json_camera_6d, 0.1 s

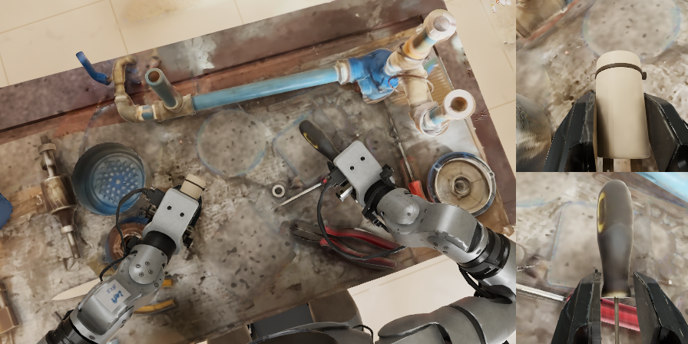R 134 -19 725, -43 -49 76, 74 -67 -1, 22. L -116 40 718, 27 -62 74, 88 47 8, 33. Camera 761, 0 -20 -98
{"right": {"position": [0.134, -0.019, 0.725], "rotation": [-0.514, -0.559, -0.651, 0.744, -0.668, -0.014], "gripper": 0.022}, "left": {"position": [-0.116, 0.040, 0.718], "rotation": [0.399, -0.625, -0.671, 0.877, 0.474, 0.079], "gripper": 0.033}}

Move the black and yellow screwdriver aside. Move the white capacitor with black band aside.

{"right": {"position": [0.119, -0.024, 0.728], "rotation": [-0.550, -0.516, -0.657, 0.690, -0.724, -0.009], "gripper": 0.000}, "left": {"position": [-0.113, 0.043, 0.717], "rotation": [0.430, -0.585, -0.687, 0.840, 0.539, 0.066], "gripper": 0.000}}
